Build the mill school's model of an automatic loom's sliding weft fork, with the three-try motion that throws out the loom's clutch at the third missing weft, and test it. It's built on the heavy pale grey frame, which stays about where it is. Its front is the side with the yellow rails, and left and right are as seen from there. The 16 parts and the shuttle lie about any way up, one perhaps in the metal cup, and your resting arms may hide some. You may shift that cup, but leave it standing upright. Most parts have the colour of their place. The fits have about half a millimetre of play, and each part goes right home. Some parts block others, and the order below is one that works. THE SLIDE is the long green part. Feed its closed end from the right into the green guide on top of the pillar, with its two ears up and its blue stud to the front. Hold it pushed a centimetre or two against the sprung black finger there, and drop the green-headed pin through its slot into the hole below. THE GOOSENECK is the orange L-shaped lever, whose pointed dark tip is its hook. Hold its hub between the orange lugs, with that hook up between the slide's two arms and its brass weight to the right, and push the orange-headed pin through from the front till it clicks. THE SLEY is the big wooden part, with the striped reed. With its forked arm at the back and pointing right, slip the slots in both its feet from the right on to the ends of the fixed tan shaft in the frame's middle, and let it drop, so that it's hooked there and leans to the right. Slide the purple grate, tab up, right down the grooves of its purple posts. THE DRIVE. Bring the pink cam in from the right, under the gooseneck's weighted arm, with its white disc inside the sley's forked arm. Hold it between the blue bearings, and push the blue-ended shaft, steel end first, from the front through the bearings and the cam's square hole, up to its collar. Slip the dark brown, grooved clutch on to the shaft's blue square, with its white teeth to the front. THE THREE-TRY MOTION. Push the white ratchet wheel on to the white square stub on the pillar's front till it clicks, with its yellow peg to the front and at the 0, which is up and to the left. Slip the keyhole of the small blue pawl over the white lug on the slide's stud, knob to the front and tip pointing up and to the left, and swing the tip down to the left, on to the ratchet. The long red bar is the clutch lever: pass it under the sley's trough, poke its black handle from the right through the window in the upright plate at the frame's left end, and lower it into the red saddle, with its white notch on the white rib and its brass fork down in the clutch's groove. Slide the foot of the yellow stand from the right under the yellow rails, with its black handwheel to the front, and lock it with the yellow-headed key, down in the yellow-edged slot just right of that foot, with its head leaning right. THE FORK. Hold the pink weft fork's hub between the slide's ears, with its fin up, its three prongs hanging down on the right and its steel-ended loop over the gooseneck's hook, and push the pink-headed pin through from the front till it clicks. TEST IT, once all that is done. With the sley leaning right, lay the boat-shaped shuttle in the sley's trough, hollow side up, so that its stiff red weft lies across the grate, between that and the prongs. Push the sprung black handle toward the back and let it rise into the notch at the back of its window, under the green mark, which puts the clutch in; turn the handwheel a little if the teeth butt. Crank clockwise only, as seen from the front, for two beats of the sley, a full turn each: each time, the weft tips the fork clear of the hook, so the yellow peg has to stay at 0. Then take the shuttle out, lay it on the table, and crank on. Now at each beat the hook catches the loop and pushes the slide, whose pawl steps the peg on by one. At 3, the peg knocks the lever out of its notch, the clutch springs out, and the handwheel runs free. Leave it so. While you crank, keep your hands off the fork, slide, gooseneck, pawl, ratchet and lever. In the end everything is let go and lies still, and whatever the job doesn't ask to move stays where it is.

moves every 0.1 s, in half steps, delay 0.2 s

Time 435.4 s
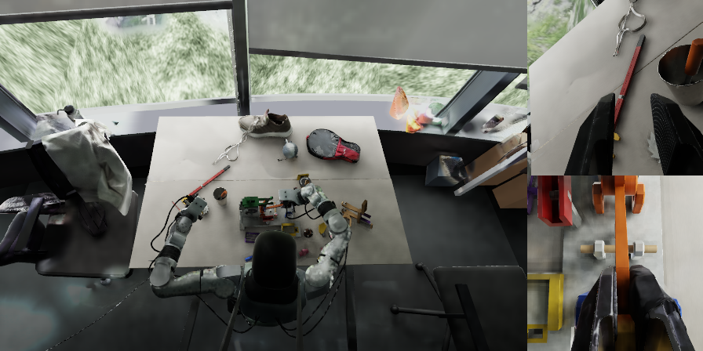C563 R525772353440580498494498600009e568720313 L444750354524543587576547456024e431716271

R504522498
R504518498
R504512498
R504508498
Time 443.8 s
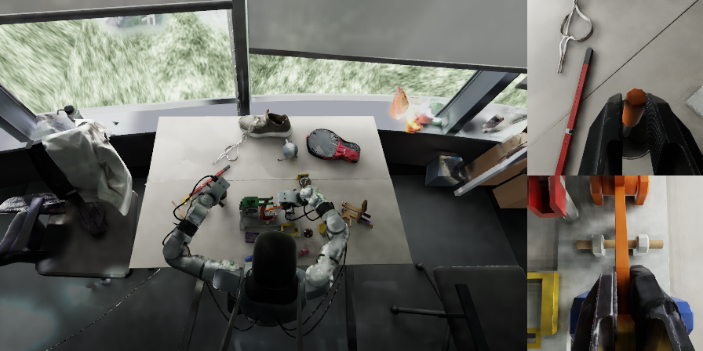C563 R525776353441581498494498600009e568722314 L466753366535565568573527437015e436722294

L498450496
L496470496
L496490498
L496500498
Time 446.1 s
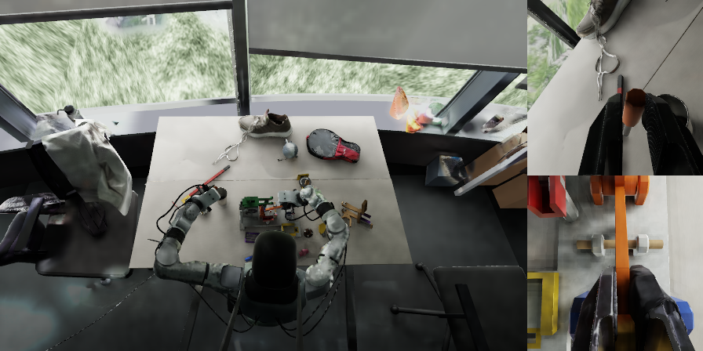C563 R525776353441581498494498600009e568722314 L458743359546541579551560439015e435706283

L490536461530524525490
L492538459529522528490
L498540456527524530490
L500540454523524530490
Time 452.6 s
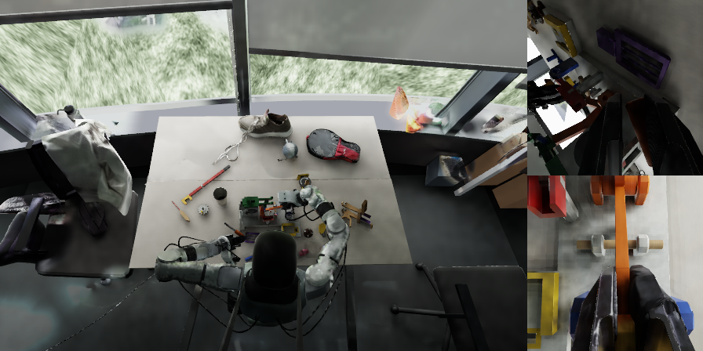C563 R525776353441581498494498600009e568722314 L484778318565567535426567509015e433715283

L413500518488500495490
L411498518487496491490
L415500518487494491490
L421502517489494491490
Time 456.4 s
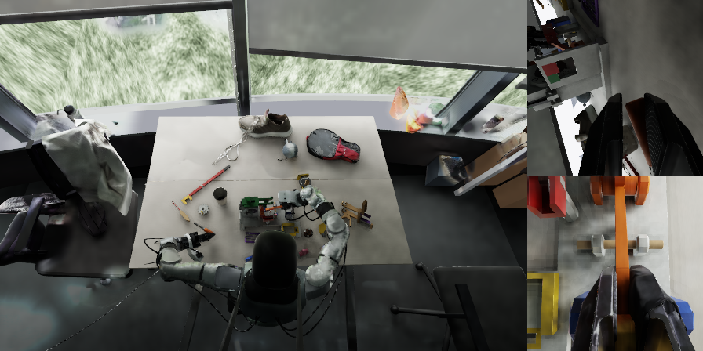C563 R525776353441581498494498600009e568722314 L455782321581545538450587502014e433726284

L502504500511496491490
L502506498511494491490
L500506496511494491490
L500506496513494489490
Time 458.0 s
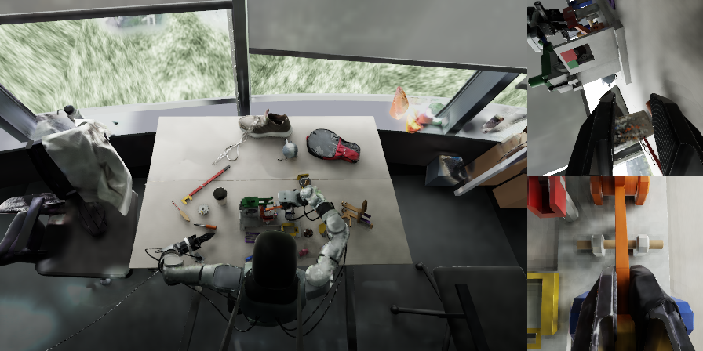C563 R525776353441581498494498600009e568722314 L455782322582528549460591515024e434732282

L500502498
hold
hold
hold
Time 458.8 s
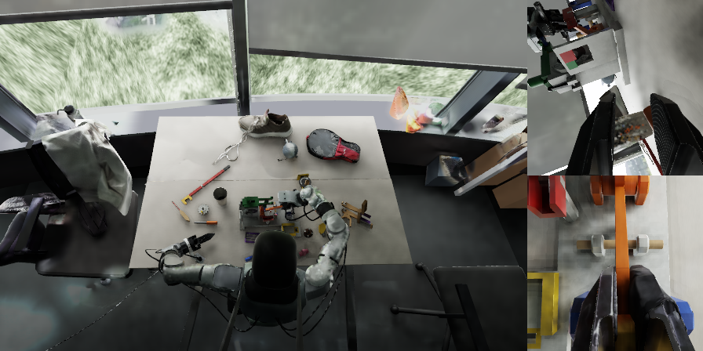C563 R525776353441581498494498600009e568722314 L455782322582528549461591514024e434733282

L491498493
L481496486
L470494477
L461494471
L468496477492496505500
L474498484489492507500
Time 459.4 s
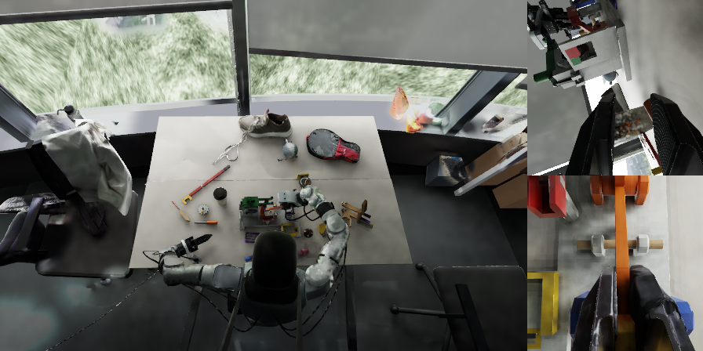C563 R525776353441581498494498600009e568722314 L450781319582527550462591515024e433732281

L487498493484490505500
L492494505486488503500
L497496510484486503500
L499498510482486506500
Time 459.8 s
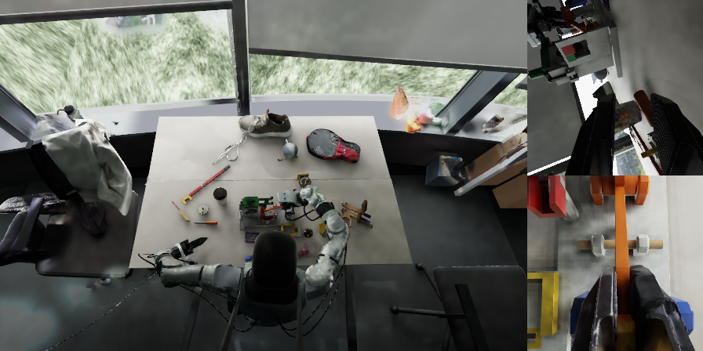C563 R525776353441581498494498600009e568722314 L447780317579534551457590506024e433729280

L499496510480484506513
L501496512480482506513
L503496514476480506507
L506496518472478507500
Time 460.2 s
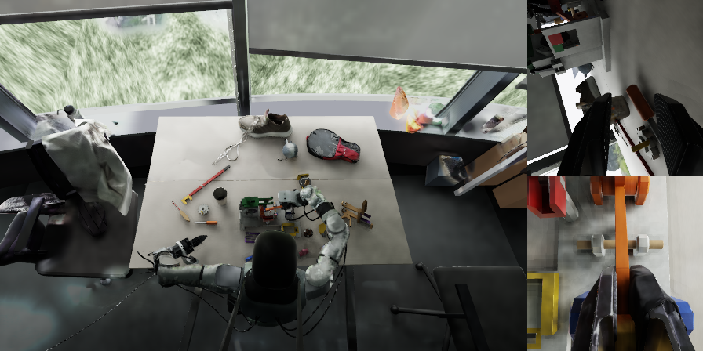C563 R525776353441581498494498600009e568722314 L447780318573543553454588492035e432723280

L506496520469474509500
L508496519467472509500
L510496519467472507500
L512496519467472507500
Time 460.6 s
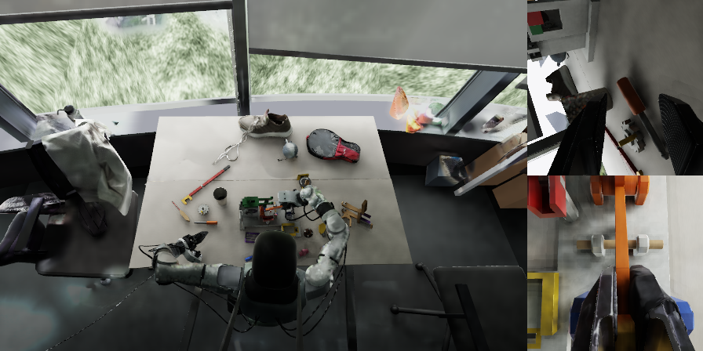C563 R525776353441581498494498600009e568722314 L448779322561558554450581469036e432716281

L512494521467472507500
L512492523467472507500
L512492521467472507500
L510490521467474509500
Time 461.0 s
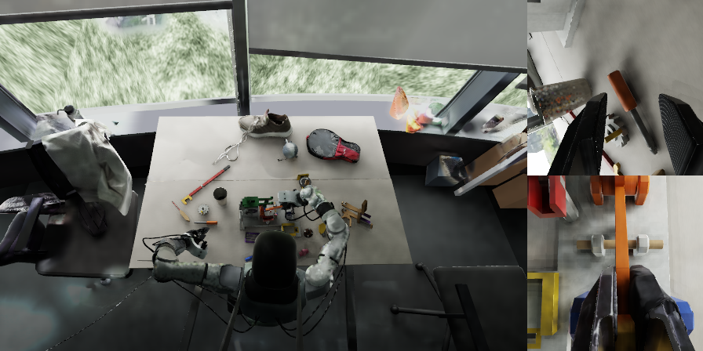C563 R525776353441581498494498600009e568722314 L449779325549573549452569445036e434709282

L510490523469474509500
L508490523469472509500
L508490523469472511500
L508488523469472511500
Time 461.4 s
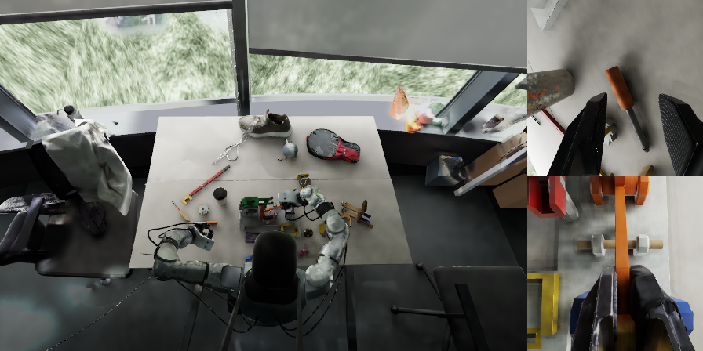C563 R525776353441581498494498600009e568722314 L450778328536585539459552425036e434707283

L508488525469472511500
L510490523469472509500
L508490521469472509500
L506488522469472511500
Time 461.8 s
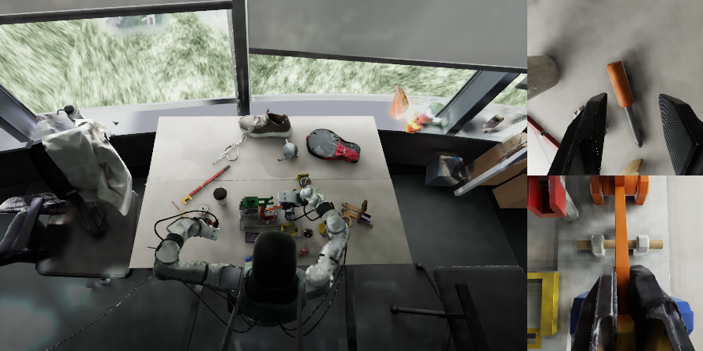C563 R525776353441581498494498600009e568722314 L452777332524594525469532410036e434710284

L504488520467472513500e499566528
L500490520469472513500e507562537
L491488517481480512500
L489492515487484511500
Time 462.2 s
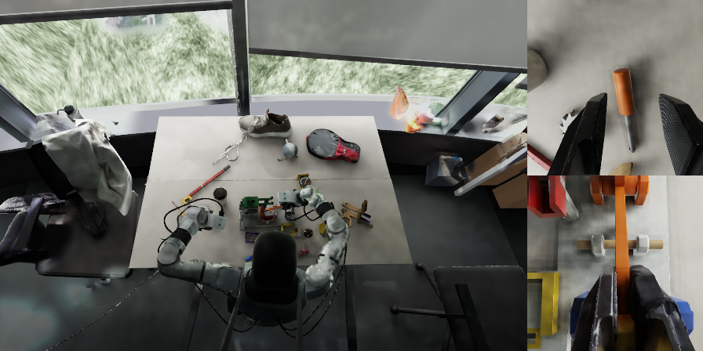C563 R525776353441581498494498600009e568722314 L455778335518598507482510402036e434719288

L495502509485486509500
L499506514485486509500
L497504512489488509500
L495500509495492507500
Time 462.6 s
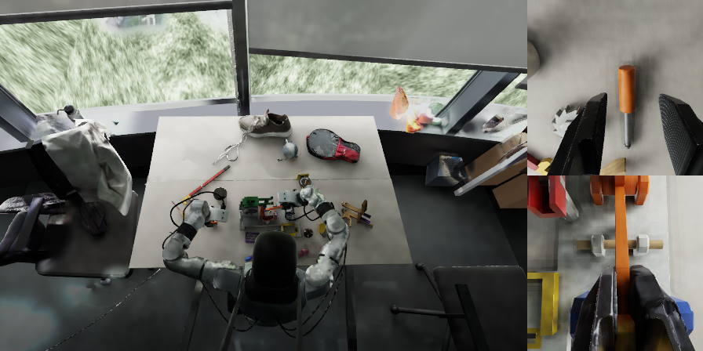C563 R525776353441581498494498600009e568722314 L455778337513599498491500400036e435725292

L497494506
L499490510
L503490512
L503490512
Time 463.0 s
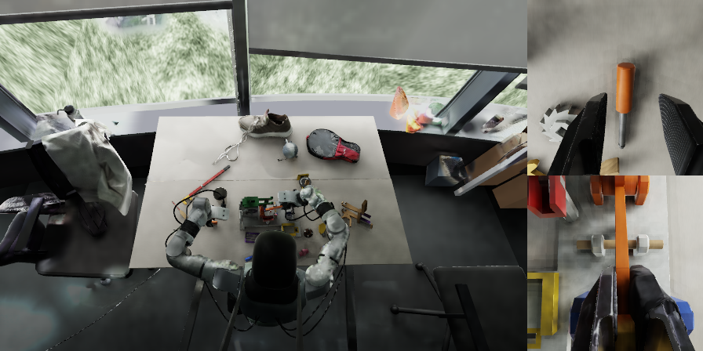C563 R525776353441581498494498600009e568722314 L454780337510599494495495400036e436727295

L503492508
L503492506
L502494504
hold
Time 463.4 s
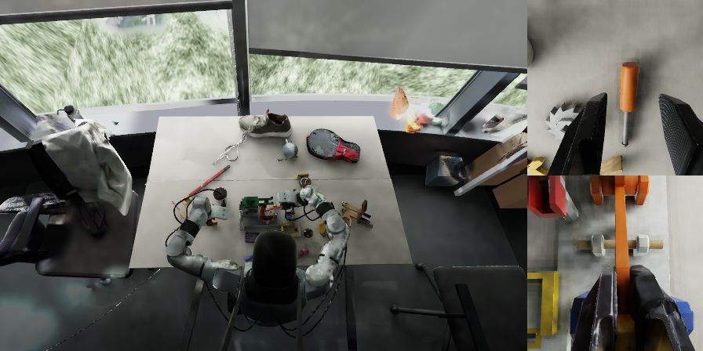C563 R525776353441581498494498600009e568722314 L454779338510599496495496400036e437727295

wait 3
L498512502502496500500
L498524504502492500500
L498524502502492500500
L498524498
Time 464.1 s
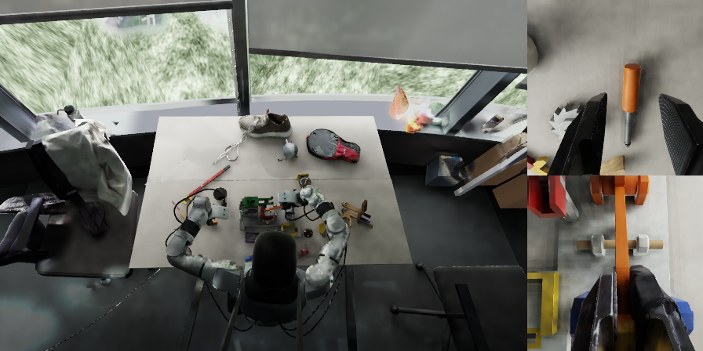C563 R525776353441581498494498600009e568722314 L454779338510599497496498400036e437727295

L500524496
L502526496
L499526494
L499520494e502498504
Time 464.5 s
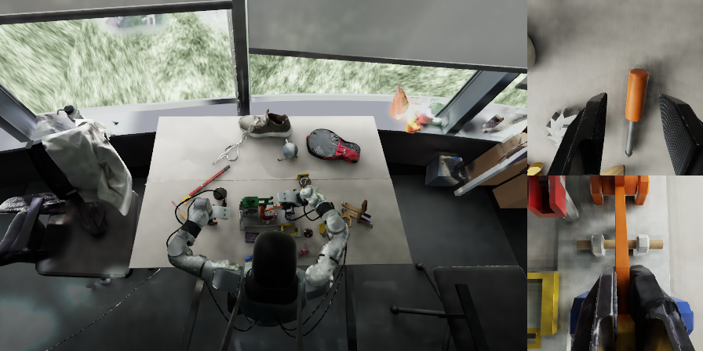C563 R525776353441581498494498600009e568722314 L454782339510599498498499400036e437729295

L500520496e503498506
L501520494
L501518494
L505512493
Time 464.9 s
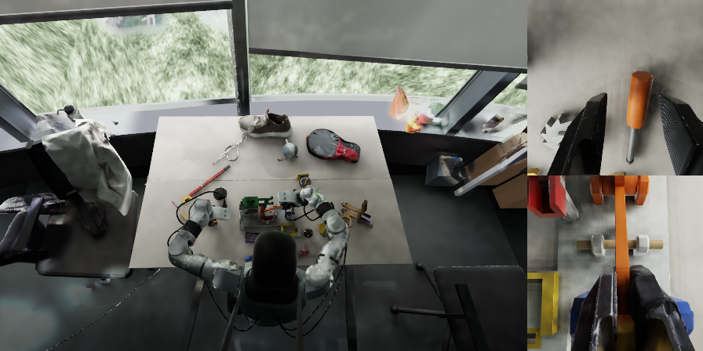C563 R525776353441581498494498600009e568722314 L453785339508600499499499400036e437729296

L505510493
L505508493
L505508493
L503506494
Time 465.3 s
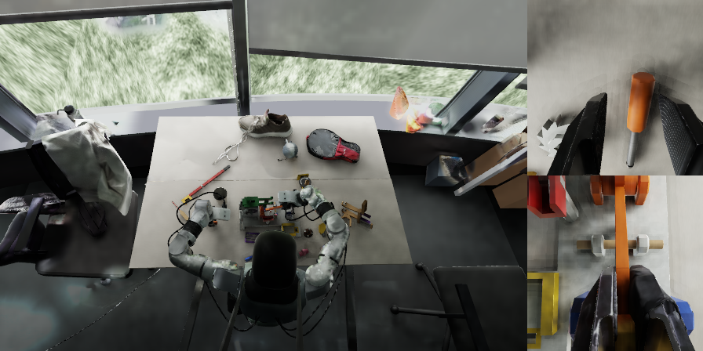C563 R525776353441581498494498600009e568722314 L454786339509600499498499400036e437729296

L503506494
L501504494
L502504496
hold
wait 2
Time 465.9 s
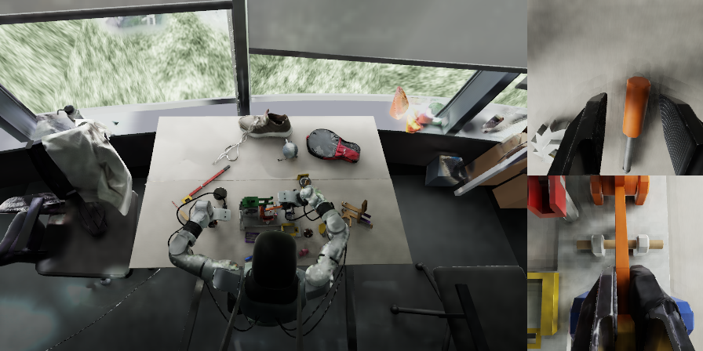C563 R525776353441581498494498600009e568722314 L454787338509600498499498400036e438729296

L500500500498502500464
L500500500498502500464
L500500500500500500478
L500498502502500500486
L500498502500500500486
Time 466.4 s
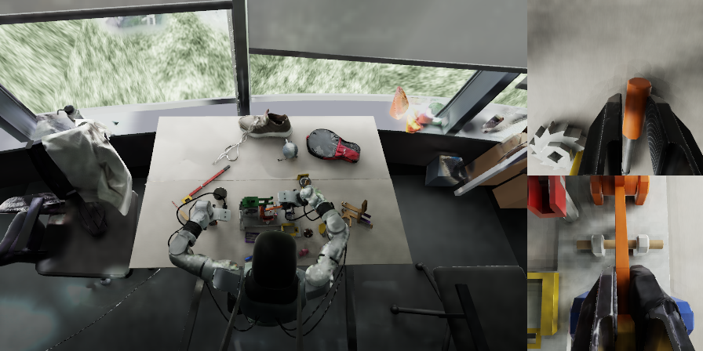C563 R525776353441581498494498600009e568722314 L454787338510599497498497400015e438730296

L498498502500500500486
hold
hold
hold
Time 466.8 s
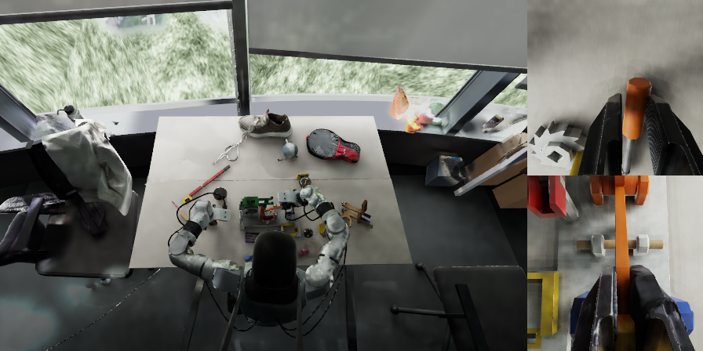C563 R525776353441581498494498600009e568722314 L454787338510599497498497400015e438729296

hold
L500486500
L500472500
L497468490500516500490
L494470482500530498490
L494482476500542498490
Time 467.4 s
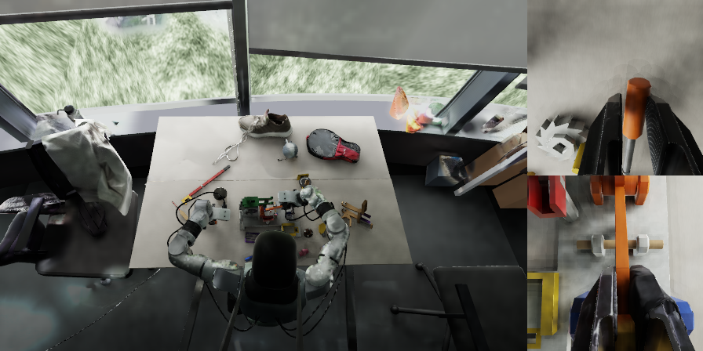C563 R525776353441581498494498600009e568722314 L453784338509600498496498400015e437728295

L498492474498546498490
L496498474498546500490
L490498475498544500490
L486502473498544502490
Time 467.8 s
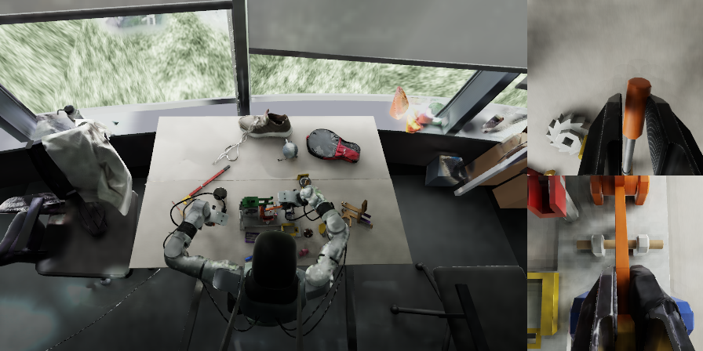C563 R525776353441581498494498600009e568722314 L453781334510599495470498405015e435724293

L486502475500544502490
L486502473500546502490
L483502471498546502490
L483502471498546502490
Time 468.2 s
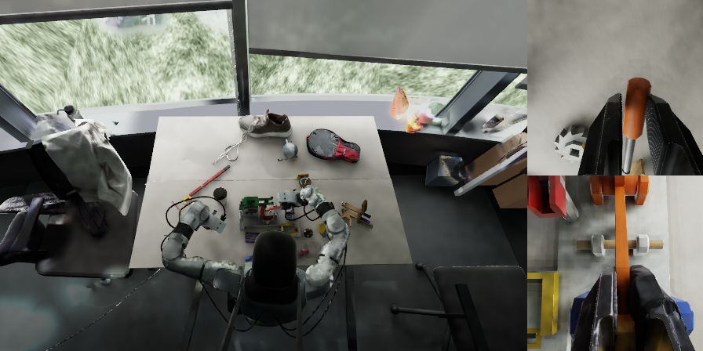C563 R525776353441581498494498600009e568722314 L451780330508599493446499416015e434722291

L483504471496544502490
L483504471496544502490
L485504471496540502490
L486504477498528502490
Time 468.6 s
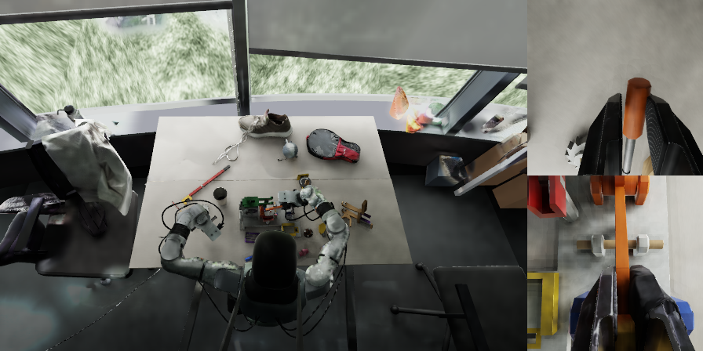C563 R525776353441581498494498600009e568722314 L449780326506599491425499434015e434720290

L488510481498520502490
L490514483498518502490
L488516483498520502490
L490516483498520500490
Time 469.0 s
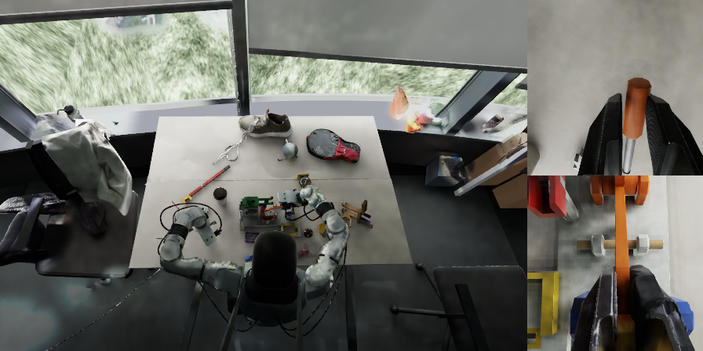C563 R525776353441581498494498600009e568722314 L448781323504600491415498447015e434720290

L493512487496514500490
L495508490496506500490
L497506494
L495504494
